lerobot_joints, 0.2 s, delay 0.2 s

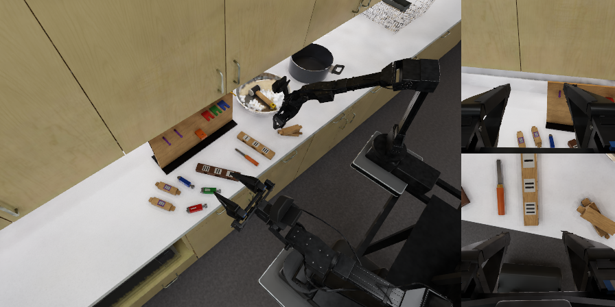R joints 23 11 23 -3 37 21, 398 -139 229, 31 8 -95, 5 -100 -6, 65. L joints 4 -56 67 1 -16 0, 293 312 481, 100 6 7, 7 -100 -1, 65. Camera 85 525 1132, 35 -39 -86, -75 -67 0
{"right_j1.pos": 22.6, "right_j2.pos": 10.8, "right_j3.pos": 23.2, "right_j4.pos": -3.5, "right_j5.pos": 37.4, "right_j6.pos": 21.4, "right_grip.pos": 100, "left_j1.pos": 4.2, "left_j2.pos": -56.0, "left_j3.pos": 66.9, "left_j4.pos": 1.1, "left_j5.pos": -16.0, "left_j6.pos": -0.3, "left_grip.pos": 100}

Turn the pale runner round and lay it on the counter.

{"right_j1.pos": 22.9, "right_j2.pos": 22.6, "right_j3.pos": 11.2, "right_j4.pos": -2.5, "right_j5.pos": 43.1, "right_j6.pos": 20.6, "right_grip.pos": 100, "left_j1.pos": 4.2, "left_j2.pos": -56.0, "left_j3.pos": 66.9, "left_j4.pos": 1.1, "left_j5.pos": -16.0, "left_j6.pos": -0.3, "left_grip.pos": 100}
